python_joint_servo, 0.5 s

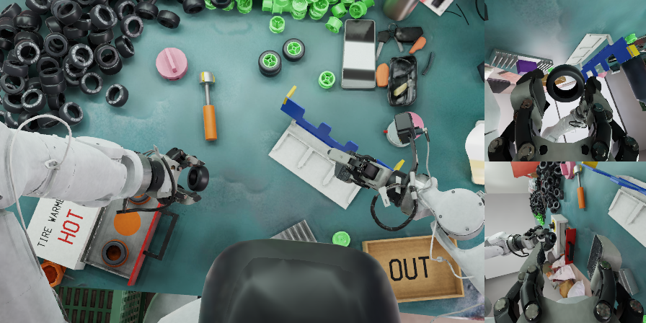R joints -78 -28 54 -107 35 -1 28, 379 -131 185, 43 82 -36, -6 -38 -92, 62. L joints 143 69 -97 -115 -151 -7 -22, 327 134 157, 12 -58 -81, 95 -17 26, 51. Camera 167 31 1299, 17 1 -99, 7 -100 0
right.servo_j([-1.353, -0.484, 0.943, -1.876, 0.613, -0.013, 0.488])
right.gripper.move(0.062)
left.servo_j([2.504, 1.196, -1.700, -2.003, -2.631, -0.122, -0.384])
left.gripper.move(0.051)

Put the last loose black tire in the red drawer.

right.servo_j([-1.156, -0.401, 0.938, -1.902, 0.647, 0.459, 0.669])
right.gripper.move(0.053)
left.servo_j([2.435, 1.357, -1.665, -2.153, -2.724, -0.141, -0.054])
left.gripper.move(0.011)
